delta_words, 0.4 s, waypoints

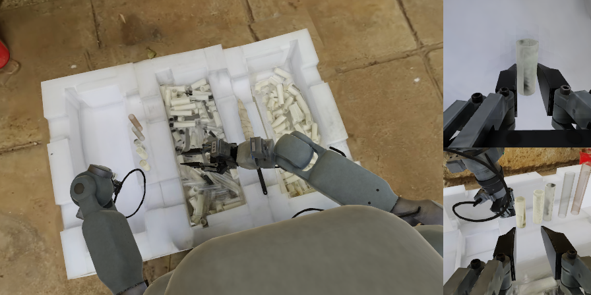R -101 904 225, -94 33 3, 3 -1 100, 26. L -361 1102 199, -16 96 24, -91 -24 34, 19. Camera 1185, 0 96 27, 100 0 0

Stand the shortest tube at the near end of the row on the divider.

R right 0 tipaway 0 L right 7 up 32 near 8 cw 6 close 19
